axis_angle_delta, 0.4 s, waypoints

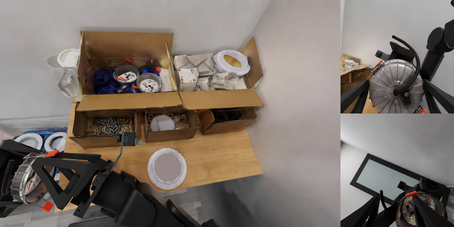R 316 5 221, 49 83 28, 41 6 -91, 49. L 307 62 175, -14 -89 43, -98 18 7, 81. Camera 237 -144 503, 47 -19 -86, -14 -98 14

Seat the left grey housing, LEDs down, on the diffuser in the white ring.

right position: 0.8 -0.5 1.0; rotation: 0.99 0.12 0.08 0.8; gripper: 5.0
left position: 0.0 0.0 -0.1; rotation: -0.86 -0.28 0.43 0.5; gripper: 4.1
